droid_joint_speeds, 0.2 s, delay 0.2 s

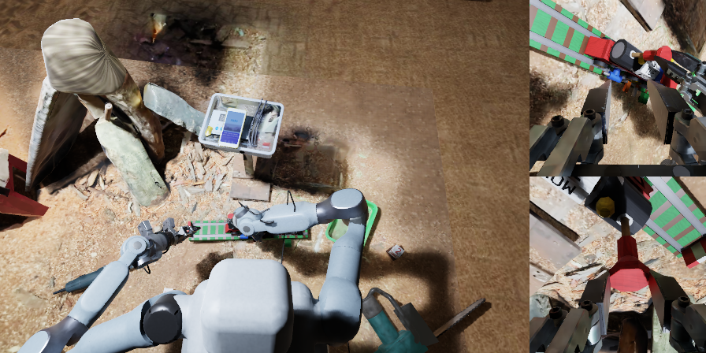R joints 13 75 -82 102 -67 24 -47, 396 132 240, 30 36 -88, -73 68 2, 31. L joints 129 -24 -66 -126 -133 29 -24, 314 263 319, 42 -48 -77, 39 -67 63, 30. Camera 25 -30 1568, 40 1 -92, 3 -100 0

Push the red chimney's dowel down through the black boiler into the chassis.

[-0.06, 0.00, -0.02, -0.01, -0.11, -0.04, 0.00, 1.00, 0.00, 0.00, 0.00, 0.00, 0.00, 0.00, 0.00, 0.69]
